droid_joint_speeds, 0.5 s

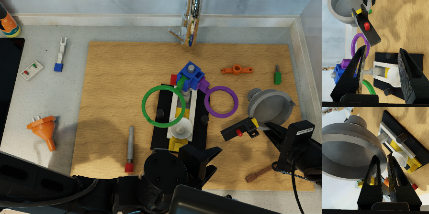R joints 28 87 -54 -17 7 89, 401 -119 177, 59 55 -60, -63 -16 -76, 8. L joints -68 93 -49 -33 32 71, 297 -11 218, 66 -58 -48, -64 -11 -76, 36. Camera 194 62 706, 34 10 -93, 27 -96 0

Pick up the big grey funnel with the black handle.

[0.22, -0.07, 0.88, -1.05, -0.13, 1.02, 1.00, 0.00, 0.00, 0.00, 0.00, 0.00, 0.00, 0.60]
